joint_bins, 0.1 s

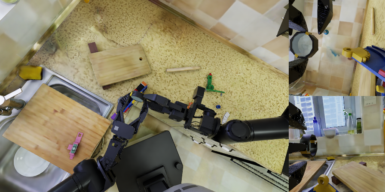R joints -55 -70 91 -140 -153 -27 9, 428 -31 238, 67 72 -16, -17 -6 -98, 73. L joints -66 54 -113 -118 -123 36 -33, 445 -13 231, 73 -68 2, 67 72 -17, 59. Camera 363 79 799, 13 -20 -97, -36 -92 14

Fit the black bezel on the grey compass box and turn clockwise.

129 123 129 126 129 130 130 203 127 129 127 127 129 126 130 51
